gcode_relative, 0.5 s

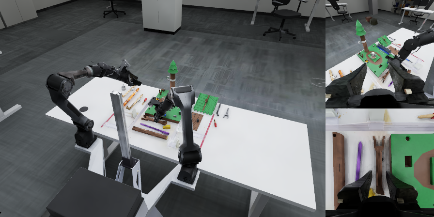R 313 6 35, 1 36 -93, 100 0 1, 37. L 322 133 277, 62 -58 -52, -68 -73 0, 57. Camera -614 -423 926, 72 31 -62, 38 -92 -1

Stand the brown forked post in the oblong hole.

T1 G91 G1 X0.2 Y3.9 Z-11.2 A0.0 B0.0 C0.0 S34.7
T2 G91 G1 X0.0 Y0.0 Z0.0 A0.0 B0.0 C0.0 S58.0
